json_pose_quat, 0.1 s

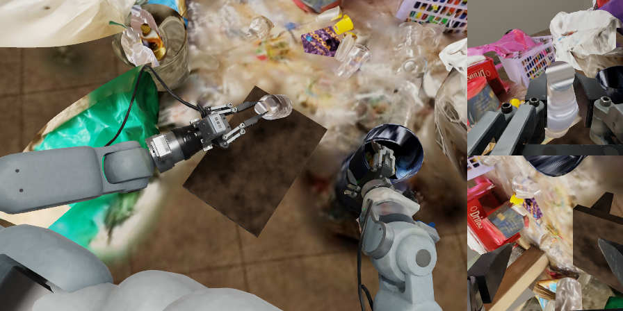R 475 -66 312, 66 32 -68, -74 14 -65, 84. L 445 168 378, 82 -57 -5, -56 -80 -22, 23. Camera 113 52 1189, 25 14 -96, 48 -88 0
{"right": {"position": [0.475, -0.066, 0.312], "rotation": [0.380, -0.643, 0.653, -0.127], "gripper": 0.084}, "left": {"position": [0.445, 0.168, 0.378], "rotation": [0.133, 0.664, -0.290, 0.676], "gripper": 0.023}}

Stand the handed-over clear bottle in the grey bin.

{"right": {"position": [0.485, -0.087, 0.332], "rotation": [0.375, -0.645, 0.645, -0.166]}, "left": {"position": [0.454, 0.185, 0.381], "rotation": [0.115, 0.676, -0.264, 0.678], "gripper": 0.000}}
